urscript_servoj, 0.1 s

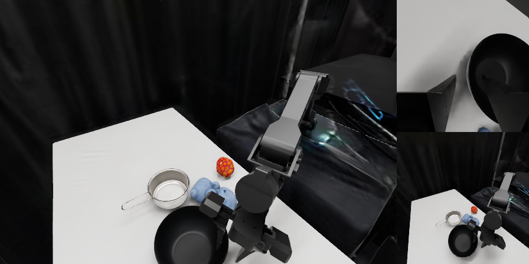R joints 23 132 106 -32 8 -13, 534 206 78, 54 9 -83, 49 -84 23, 41. Camera 680 342 523, -42 -71 -57, -85 52 -2
servoj([0.4089, 2.3005, 1.8525, -0.5515, 0.1324, -0.2204])
rq_move(133)

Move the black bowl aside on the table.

servoj([0.4045, 2.3738, 1.9041, -0.5287, 0.1295, -0.2231])
rq_move(162)
